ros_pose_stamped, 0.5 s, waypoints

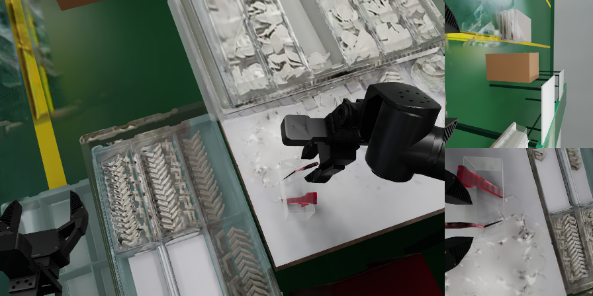R 398 -287 82, 4 22 -97, 97 -26 -2, 41. L 474 223 187, 95 -15 -28, -15 -99 2, 94. Camera 136 -1 969, 38 -13 -92, -32 -95 0
right_pose: {position: {x: 0.3981, y: -0.2866, z: 0.0816}, orientation: {x: -0.788, y: -0.605, z: -0.085, w: 0.077}}
right_gripper: {position: 0.0412}
left_pose: {position: {x: 0.4741, y: 0.2226, z: 0.1869}, orientation: {x: 0.797, y: -0.054, z: 0.599, w: 0.054}}
left_gripper: {position: 0.0944}

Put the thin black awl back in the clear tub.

right_pose: {position: {x: 0.3889, y: -0.3322, z: 0.1437}, orientation: {x: -0.769, y: -0.596, z: -0.181, w: 0.144}}
right_gripper: {position: 0.0501}
